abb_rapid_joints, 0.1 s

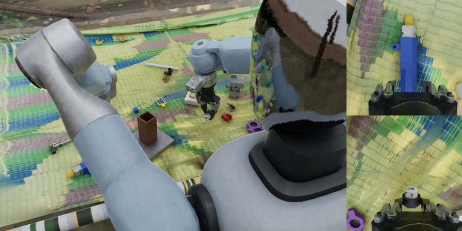R joints 35 67 -80 68 0 -13 -74, 610 -166 55, 12 -19 -97, 84 54 0, 36. L joints -60 -73 131 -74 101 -27 -45, 555 249 51, -1 4 -100, 96 29 0, 51. Camera -243 272 883, 71 -24 -66, -32 -95 0
T_ROB_R: MoveAbsJ [35.2,67.1,-80.1,67.9,-0.1,-13.2,-74.0], vmax, fine, tool0;
T_ROB_R: g_MoveTo 35.6;
T_ROB_L: MoveAbsJ [-60.2,-72.9,131.3,-73.9,101.4,-26.7,-44.9], vmax, fine, tool0;
T_ROB_L: g_MoveTo 51.0;

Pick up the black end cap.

T_ROB_R: MoveAbsJ [34.9,68.8,-80.2,64.0,2.0,-19.4,-75.8], vmax, fine, tool0;
T_ROB_R: g_MoveTo 0.0;
T_ROB_L: MoveAbsJ [-60.9,-72.9,131.5,-74.1,101.5,-26.9,-45.4], vmax, fine, tool0;
T_ROB_L: g_MoveTo 51.2;
